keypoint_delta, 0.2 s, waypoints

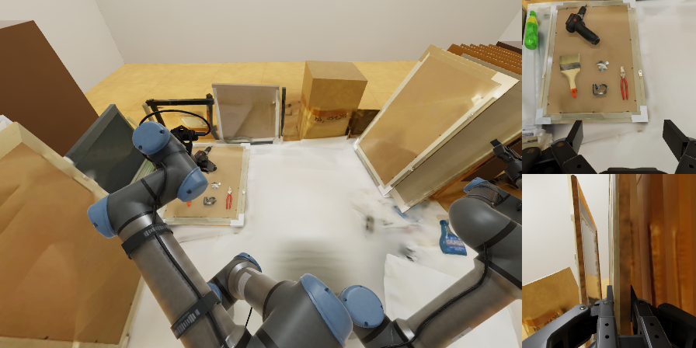R 944 512 635, 2 -13 99, 93 36 3, 17. L -247 531 511, 0 87 49, 100 2 -4, 87. Camera 972, -1 73 68, 100 1 0

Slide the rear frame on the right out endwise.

R503491467514506501483494500
